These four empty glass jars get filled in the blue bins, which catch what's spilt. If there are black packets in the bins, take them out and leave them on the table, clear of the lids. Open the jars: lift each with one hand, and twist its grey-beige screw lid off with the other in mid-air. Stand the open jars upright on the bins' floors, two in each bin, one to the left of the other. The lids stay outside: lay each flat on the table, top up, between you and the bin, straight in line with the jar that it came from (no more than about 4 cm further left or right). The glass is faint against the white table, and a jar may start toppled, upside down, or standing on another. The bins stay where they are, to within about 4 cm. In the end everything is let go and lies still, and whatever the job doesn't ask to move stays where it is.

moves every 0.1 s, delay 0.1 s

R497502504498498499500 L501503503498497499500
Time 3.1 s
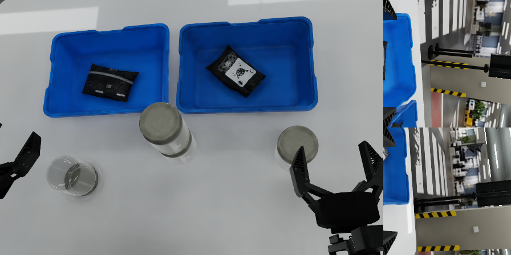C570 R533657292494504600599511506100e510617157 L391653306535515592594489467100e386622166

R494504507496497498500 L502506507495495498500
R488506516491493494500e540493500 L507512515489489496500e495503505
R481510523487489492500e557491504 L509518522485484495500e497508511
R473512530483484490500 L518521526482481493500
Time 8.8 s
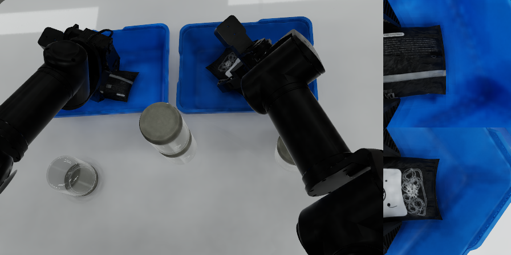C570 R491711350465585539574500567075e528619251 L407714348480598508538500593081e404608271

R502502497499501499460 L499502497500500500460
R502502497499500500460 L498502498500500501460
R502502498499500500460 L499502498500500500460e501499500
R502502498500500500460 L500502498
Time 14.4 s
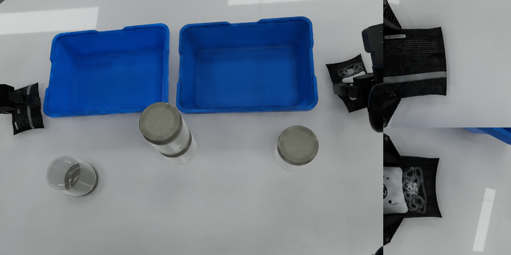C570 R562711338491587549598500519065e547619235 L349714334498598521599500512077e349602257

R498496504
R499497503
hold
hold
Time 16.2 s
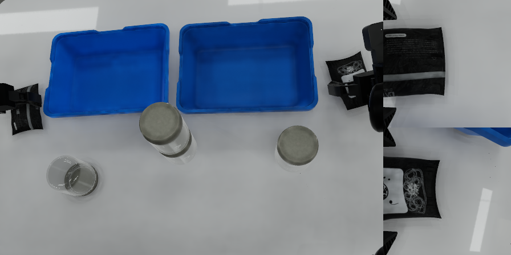C570 R561710339490586550598500520100e547619235 L349714334498598520599500513100e349602258

hold
R500492499 L500492500
R500484497 L500484499
R501466495 L502466499501501499500
R501452493501498499500 L503453497
R490447491504492498500 L514450495504504498500
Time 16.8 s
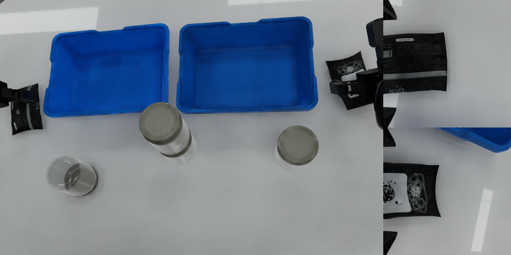C570 R561704337490586550598501519100e549619232 L349707333497598520599500512100e345599256

R478450487505487498500 L525454492507508496500
R461459479507478497500 L542465483509514495500
R452462478510472496500 L553471479512517494500
R444468473511469496500 L564477473512520492500e480490466
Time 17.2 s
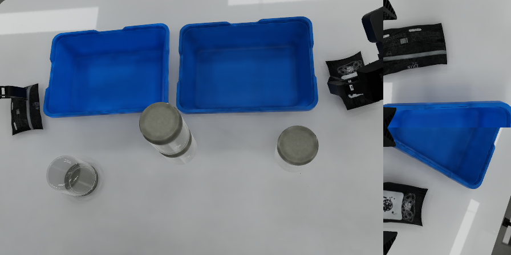C570 R554684333483583554593495536100e558615220 L357689331503596528600496503100e334592245

R442469472511468496500 L564478472513521492500e484490470
R442469472511467495500 L565477473513521492500
R443469472511467495500 L565478471513521492500
R443469472511468496500 L565478472513521492500
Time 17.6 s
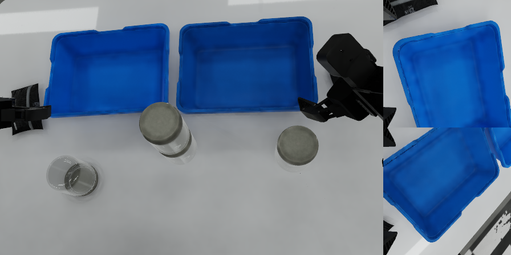C570 R528669322460574555563479575100e568605206 L385678321525586544594488469100e326587232

R443470472511468496500 L564479469512521492500
R444470473511468495500 L564478470512520492500
R445470474511468495500 L563479470512520492500
R451474477510472496500 L564479470513521492500
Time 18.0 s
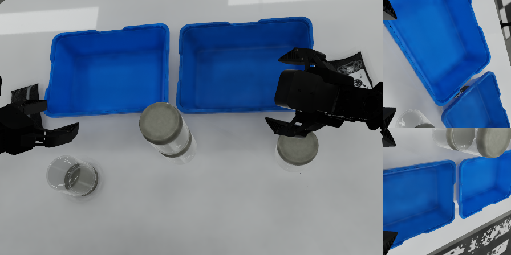C570 R509657313444569546528464589100e573596203 L407670312545575549582488444100e324585228

R458476481509477497500 L564478471513520492500
R471483487506484498500 L562480471511519492500
R480488491504488499500 L559481473511519493500e511526497
R491494496502494499500 L548491479509515494500e513529497
